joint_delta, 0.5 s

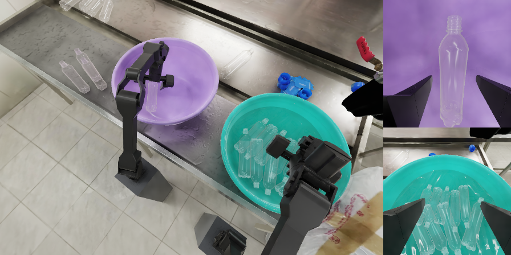R joints -1 71 74 -43 -1 -1, 358 -232 290, 77 0 -64, 0 -100 0, 86. L joints 23 129 111 -75 -14 -15, 372 435 66, -15 20 -97, 59 -76 -26, 69. Camera 21 -53 840, 34 23 -91, 59 -81 1

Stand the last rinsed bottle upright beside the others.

L504503474529500508500
